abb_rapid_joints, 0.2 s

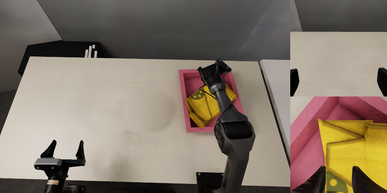R joints 7 131 -107 -25 59 70, 521 -325 104, 30 -35 -89, -79 -61 -3, 32. L joints 6 5 -1 1 14 -1, 186 298 184, 97 1 -23, 1 -100 0, 100. Camera 62 -5 887, 43 1 -90, 3 -100 0
T_ROB_R: MoveAbsJ [6.7,130.8,-107.1,-25.0,58.6,69.6], vmax, fine, tool0;
T_ROB_R: g_MoveTo 32.4;
T_ROB_L: MoveAbsJ [6.2,5.5,-0.7,1.0,14.2,-1.5], vmax, fine, tool0;
T_ROB_L: g_MoveTo 99.8;

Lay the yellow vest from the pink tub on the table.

T_ROB_R: MoveAbsJ [6.8,134.3,-112.6,-26.0,62.8,70.3], vmax, fine, tool0;
T_ROB_R: g_MoveTo 31.6;
